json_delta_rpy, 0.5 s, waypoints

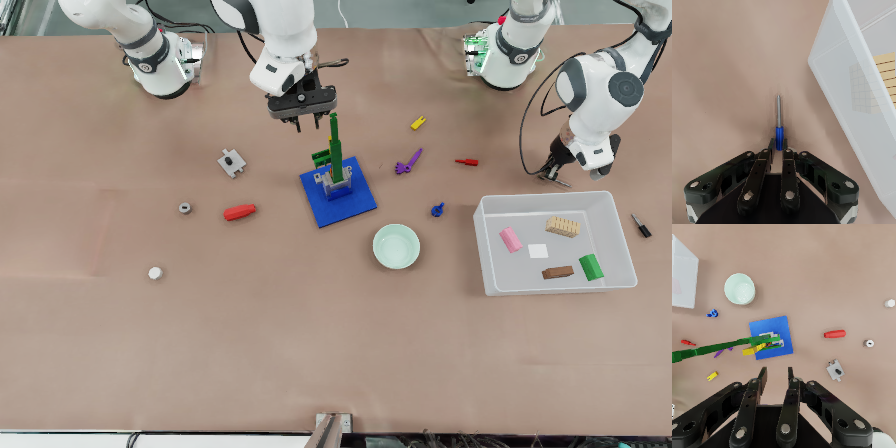R 362 -42 284, 7 2 -100, 20 -98 -1, 33. L 356 582 21, 0 -1 -100, 89 -46 0, 12. Camera 871 50 1022, -35 -4 -94, 0 100 -4

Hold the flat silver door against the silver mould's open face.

{"right": {"position": {"x": -21.2, "y": -127.0, "z": -49.8}, "rotation": {"roll": -0.9, "pitch": 21.0, "yaw": -21.4}, "grip": 0.55}, "left": {"position": {"x": -0.6, "y": 1.0, "z": 24.1}, "rotation": {"roll": 0.2, "pitch": -0.1, "yaw": 0.0}, "grip": 0.00}}
